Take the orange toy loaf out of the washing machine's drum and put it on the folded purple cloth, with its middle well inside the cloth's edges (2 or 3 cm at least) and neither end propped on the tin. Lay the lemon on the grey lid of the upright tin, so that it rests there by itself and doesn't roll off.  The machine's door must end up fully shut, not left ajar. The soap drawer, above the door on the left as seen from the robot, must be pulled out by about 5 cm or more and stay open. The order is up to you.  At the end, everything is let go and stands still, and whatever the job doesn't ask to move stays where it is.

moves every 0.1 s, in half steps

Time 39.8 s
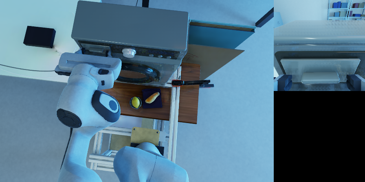C579 R462662318510550586599501488076e476610170

R503498497
R503498497
R503498497
R503498497
R503498497
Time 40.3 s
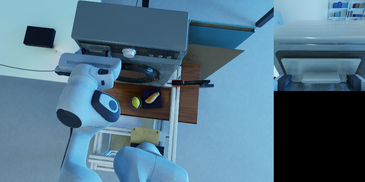C579 R462662317510550586599500489076e476610170

R503498497
R503498497
R503498497
R503498497
R503498497
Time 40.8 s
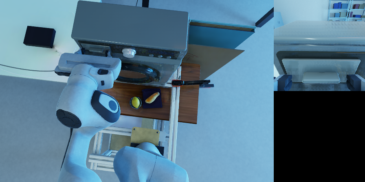C579 R462662317510550586599500489076e476610170

R503500497
R503502497
hold
hold
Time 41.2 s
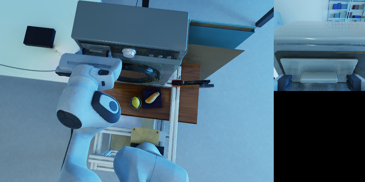C579 R463662317510549586599499488076e476611169

hold
hold
hold
R498500499499500502495
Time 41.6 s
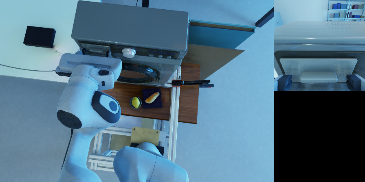C579 R463662317511549586599500488074e476611169

R498500499499500502495
R498500499497500501495
R498500499498500499495
R498500499498500499495
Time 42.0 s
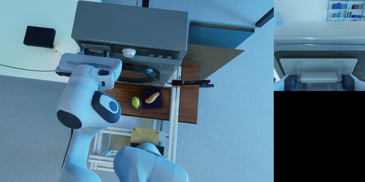C579 R463662317511549586599500488062e476611169

R498500499498500499495
R498500499498500499495
R498500499498500499495
R497500501500500500495
